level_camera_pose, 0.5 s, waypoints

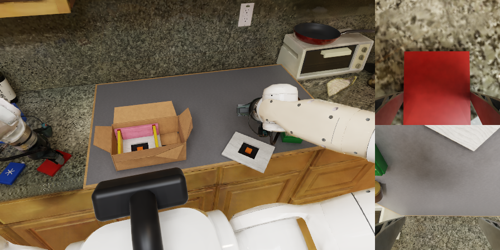R 235 536 638, 9 66 75, -100 7 6, 84. L -501 720 553, 10 97 24, 93 0 -37, 70. Camera 735, 0 69 72, 100 0 0
R559634409509566575400507506084 L375680388510597524593500463070

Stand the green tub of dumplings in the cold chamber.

R599648407506590543401500514085 L375680388510597524593500463029
